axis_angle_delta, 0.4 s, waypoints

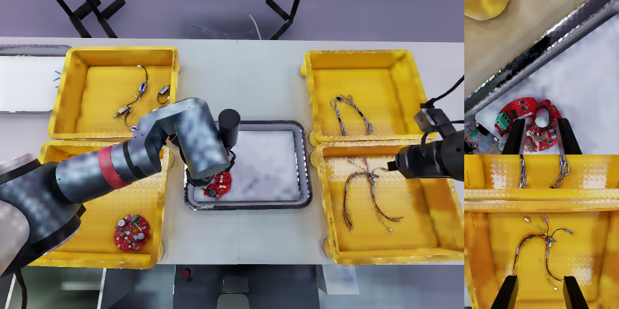R 244 -375 150, 10 1 -99, 3 -100 -1, 45. L 258 72 39, 1 2 -100, 82 -58 0, 29. Camera 130 17 611, 29 -1 -96, 1 -100 1

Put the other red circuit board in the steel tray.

left position: -5.3 5.1 4.7; rotation: 0.09 -0.06 0.99 16.7; gripper: 3.0
